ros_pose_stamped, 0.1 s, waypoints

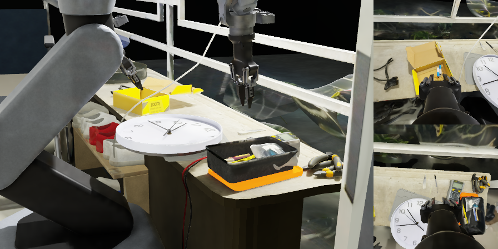R 394 -94 119, 11 2 -99, 21 -98 1, 31. L 181 352 85, 51 -3 -86, 8 -99 8, 38. Camera -113 -1312 444, 26 92 -28, 96 -27 0
right_pose: {position: {x: 0.3941, y: -0.0936, z: 0.1189}, orientation: {x: -0.993, y: -0.108, z: -0.054, w: 0.002}}
right_gripper: {position: 0.0306}
left_pose: {position: {x: 0.1813, y: 0.3516, z: 0.0850}, orientation: {x: 0.962, y: 0.051, z: 0.265, w: 0.028}}
left_gripper: {position: 0.0383}

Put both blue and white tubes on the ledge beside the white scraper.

right_pose: {position: {x: 0.3941, y: -0.0936, z: 0.1189}, orientation: {x: -0.992, y: -0.111, z: -0.054, w: 0.003}}
right_gripper: {position: 0.0308}
left_pose: {position: {x: 0.1743, y: 0.3500, z: 0.0824}, orientation: {x: 0.963, y: 0.048, z: 0.262, w: 0.028}}
